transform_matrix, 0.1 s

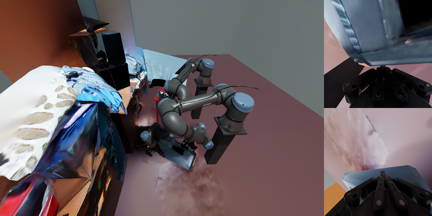R 465 285 106, -51 19 -84, 51 -72 -47, 0. L 173 222 97, -32 1 -95, 60 -77 -21, 0. Camera 501 827 1183, -3 -75 -66, -100 5 0
right matrix: 0.692 0.513 -0.508 0.465 0.670 -0.718 0.189 0.285 -0.268 -0.471 -0.840 0.106; gripper: 0.000
left matrix: 0.730 0.604 -0.320 0.173 0.641 -0.767 0.013 0.222 -0.238 -0.214 -0.947 0.097; gripper: 0.000

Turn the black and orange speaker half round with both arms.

right matrix: 0.729 0.490 -0.478 0.472 0.627 -0.758 0.179 0.279 -0.275 -0.430 -0.860 0.110
left matrix: 0.764 0.567 -0.308 0.183 0.607 -0.793 0.046 0.239 -0.218 -0.223 -0.950 0.099
